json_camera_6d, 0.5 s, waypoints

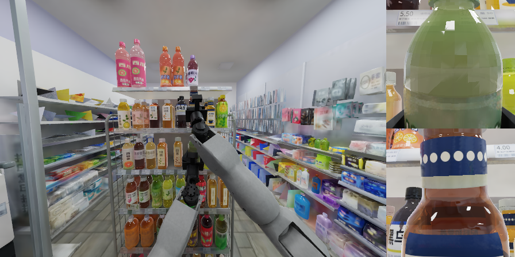R 6 -116 578, -11 -66 75, 99 -6 9, 43. L 4 127 588, 6 -65 75, 100 3 -5, 63. Base. Camera 61, -1 -100 -9
{"right": {"position": [0.006, -0.116, 0.578], "rotation": [0.012, -0.752, -0.659, 0.994, -0.063, 0.089], "gripper": 0.043}, "left": {"position": [0.004, 0.127, 0.588], "rotation": [-0.009, -0.757, -0.654, 0.998, 0.031, -0.050], "gripper": 0.063}, "base": [0.000, 0.000, 0.000]}

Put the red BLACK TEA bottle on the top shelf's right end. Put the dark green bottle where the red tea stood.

{"right": {"position": [0.037, -0.196, 0.542], "rotation": [0.009, -0.818, -0.575, 0.995, -0.049, 0.084], "gripper": 0.000}, "left": {"position": [0.004, 0.053, 0.554], "rotation": [0.002, -0.786, -0.618, 0.999, 0.027, -0.032], "gripper": 0.023}, "base": [0.000, 0.000, 0.001]}
